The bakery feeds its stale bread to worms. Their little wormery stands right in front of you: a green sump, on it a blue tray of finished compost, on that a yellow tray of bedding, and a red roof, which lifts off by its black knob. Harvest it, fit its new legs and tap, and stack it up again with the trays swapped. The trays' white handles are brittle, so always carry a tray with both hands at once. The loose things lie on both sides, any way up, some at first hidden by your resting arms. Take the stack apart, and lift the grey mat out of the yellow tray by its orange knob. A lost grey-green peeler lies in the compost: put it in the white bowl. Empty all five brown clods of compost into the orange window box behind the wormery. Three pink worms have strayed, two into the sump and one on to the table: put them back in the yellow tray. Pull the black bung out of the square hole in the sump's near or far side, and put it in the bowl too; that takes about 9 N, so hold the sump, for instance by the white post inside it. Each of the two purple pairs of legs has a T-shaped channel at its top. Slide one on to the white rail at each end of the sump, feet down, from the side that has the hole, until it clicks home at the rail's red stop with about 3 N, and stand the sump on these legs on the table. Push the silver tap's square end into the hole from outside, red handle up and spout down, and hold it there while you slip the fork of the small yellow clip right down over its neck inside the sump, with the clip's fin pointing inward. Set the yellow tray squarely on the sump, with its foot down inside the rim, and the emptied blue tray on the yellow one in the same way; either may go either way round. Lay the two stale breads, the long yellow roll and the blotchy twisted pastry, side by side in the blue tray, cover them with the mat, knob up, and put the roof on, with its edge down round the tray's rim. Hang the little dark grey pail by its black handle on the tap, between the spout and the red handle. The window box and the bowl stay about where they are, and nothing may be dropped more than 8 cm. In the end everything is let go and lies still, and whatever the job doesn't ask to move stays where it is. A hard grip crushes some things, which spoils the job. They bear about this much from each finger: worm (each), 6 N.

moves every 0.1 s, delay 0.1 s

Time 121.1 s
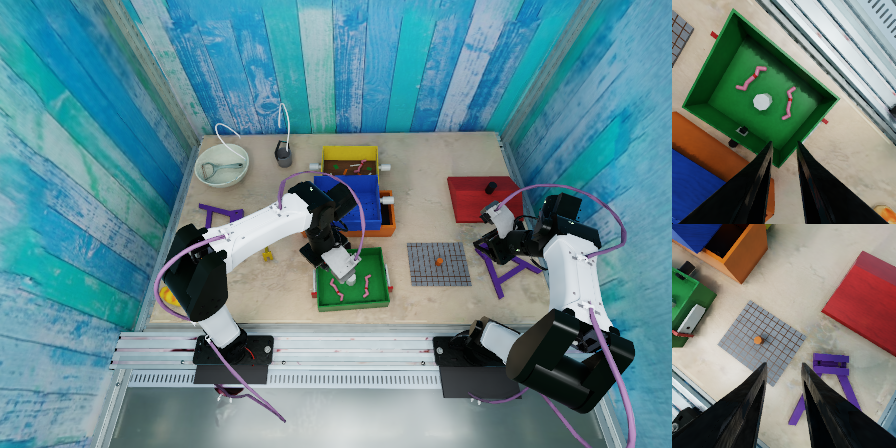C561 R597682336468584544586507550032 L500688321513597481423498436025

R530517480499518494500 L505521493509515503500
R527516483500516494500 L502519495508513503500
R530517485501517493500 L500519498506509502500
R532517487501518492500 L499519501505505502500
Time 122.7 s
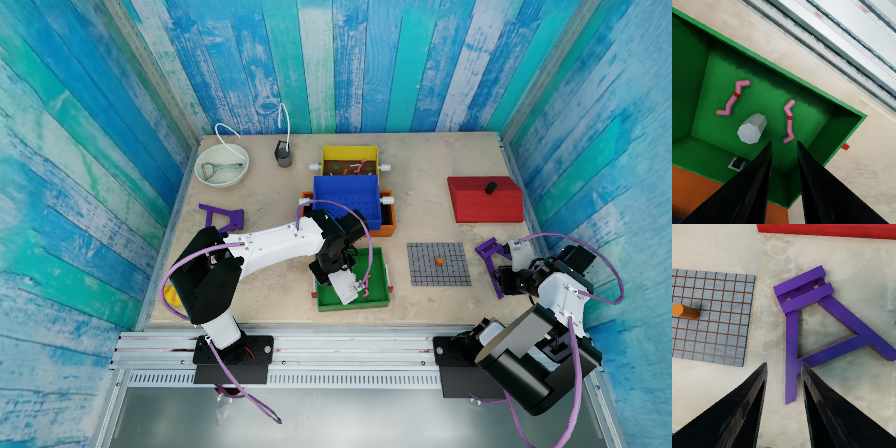C561 R613701324491587549599505510032 L503699318510599488415502447025

R508504505500501495500 L497502500
R507502504500500495500 L498501499
R507499504501500495500
R507498503501500495500
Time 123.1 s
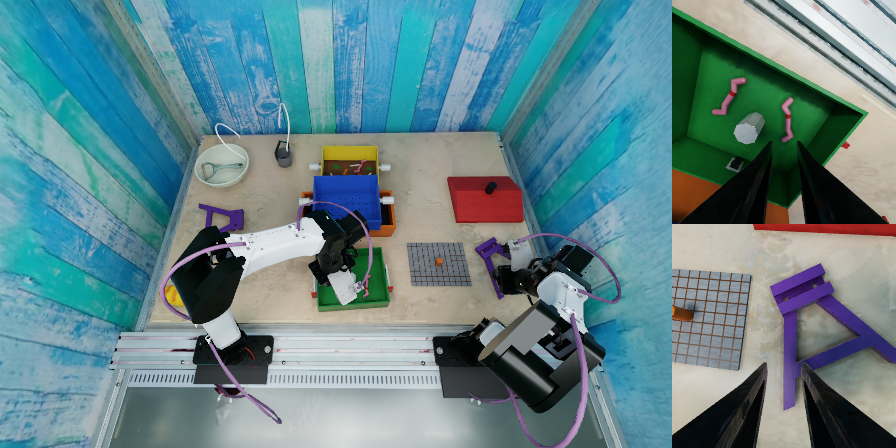C561 R614703325491587549599505509032 L503700318509599488415501448025

R506498502500501495500
R506499502500501495500
R505499501500500496500
R505498501500500496500
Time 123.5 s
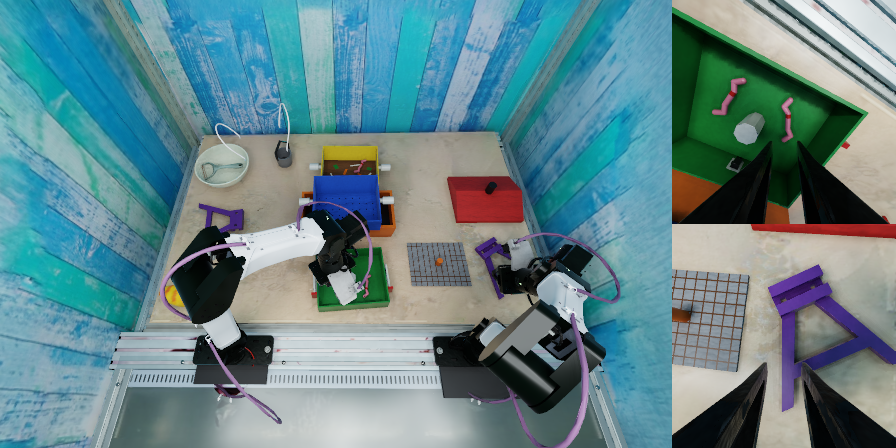C561 R614703325493587548600504509032 L503700318509599488415501448025

R504498501501500497500
R503498501
R502497501
R501498501
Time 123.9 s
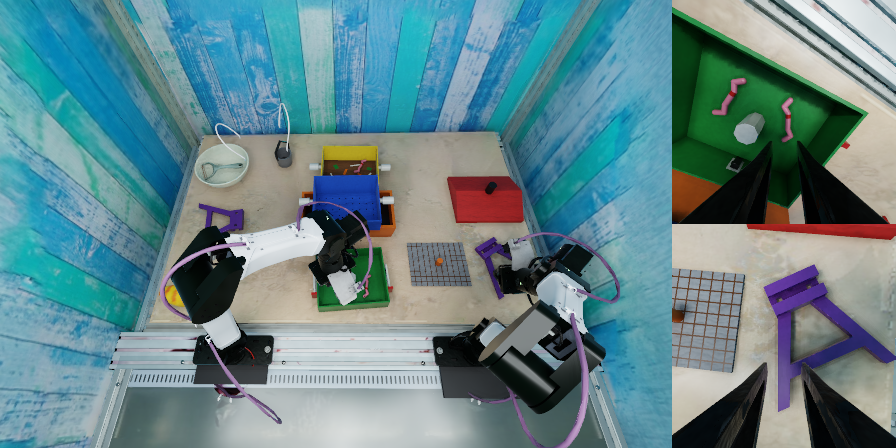C561 R615703325495587549600501509032 L503700318509599488414501448025

hold
hold
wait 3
L499509497
L499516496
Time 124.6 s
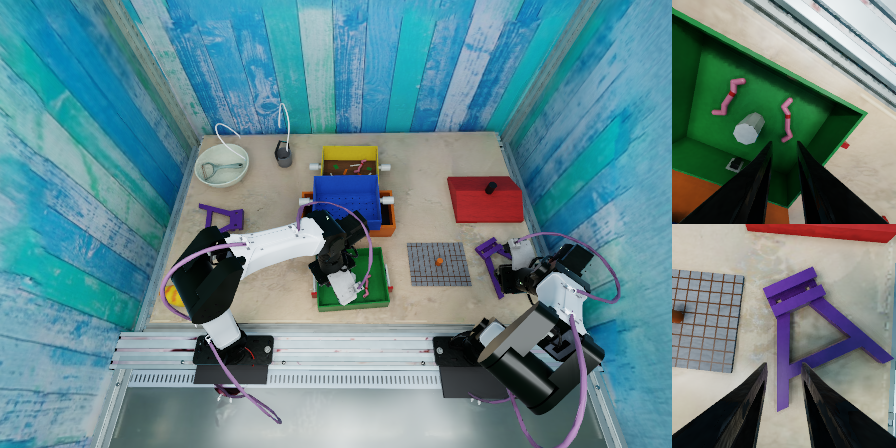C561 R615703325495587549600501509032 L502700318508599488414501448025

L500520496
L506517501502500497500
L511513505503499495500
L513511507504499494500
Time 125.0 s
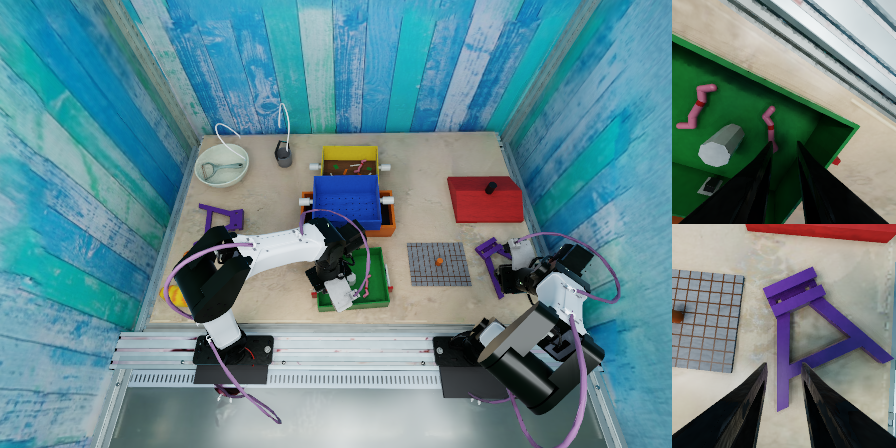C561 R615703325495587549600501509032 L499706314503599485414495449025

L513510507504499494500
L512510506503499495500
L512508507503499495500
L512508507503498495500
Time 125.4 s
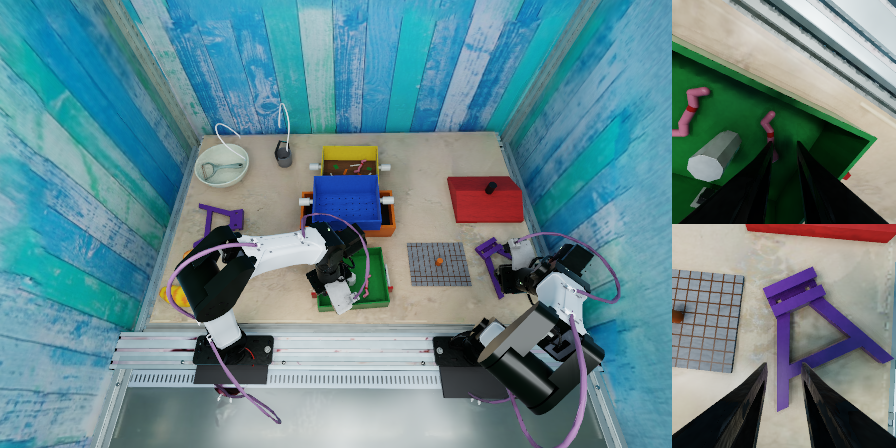C561 R615703325495587549600501509032 L500709314504599485414496450025

L512508506503498495500
L511507506503498495500
L511507506503498495500
L511507506503498495500
L510507505502498495500
L510507505502498496500
L510507505502498496500
L510507505502498495500
L511507506503498495500
L511497507503498495500
L510487508502498496500
L510477510503498495500
L510468511503498495500
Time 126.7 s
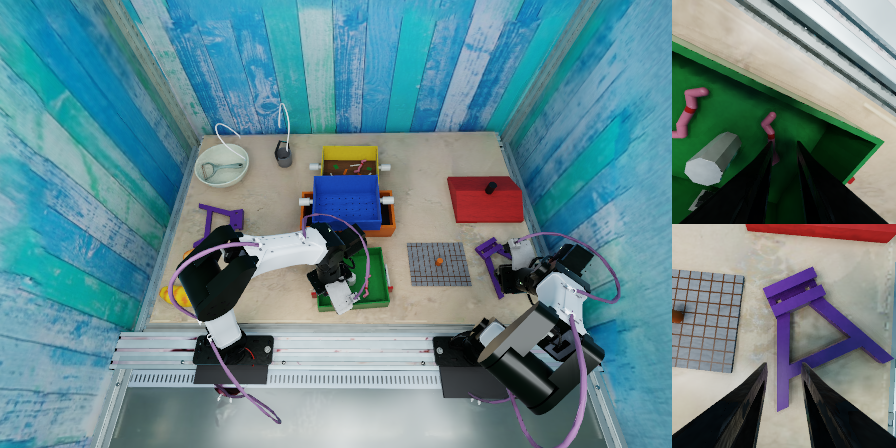C561 R615703325495587549600501509032 L500709314505599485414497450024

L508460511503498496500
L506456510503498496500
L504468508503498496500
L502481506502498497500
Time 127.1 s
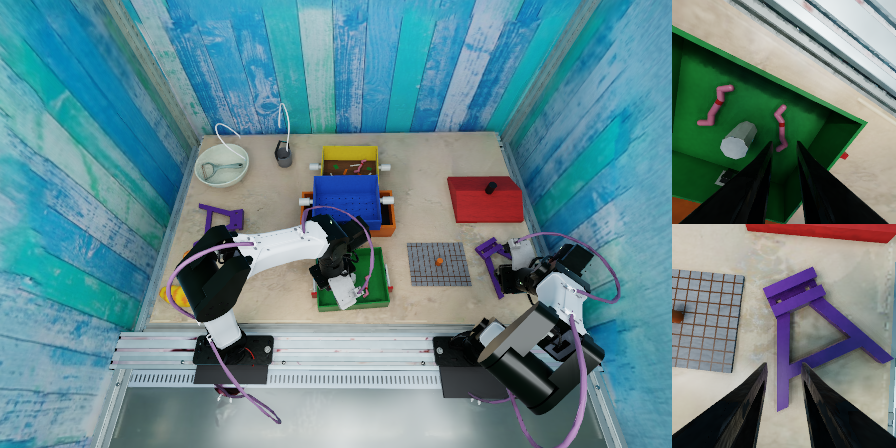C561 R615703325495587549600501509032 L502701316506599486414498450024

L501492505502499497500
L502493506502498497500
L502496506502498497500
L503499506502498497500
L503502506502498497500
L503504507502498496500
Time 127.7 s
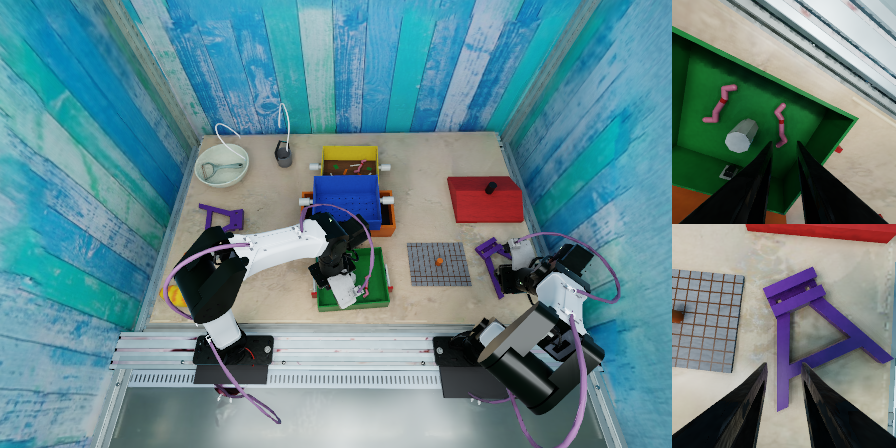C561 R615703325495587549600501509032 L502701315505599486414497450024

L504503508503499496500
L506501509503499495500
L508498511504498495500
L508498511503498495500
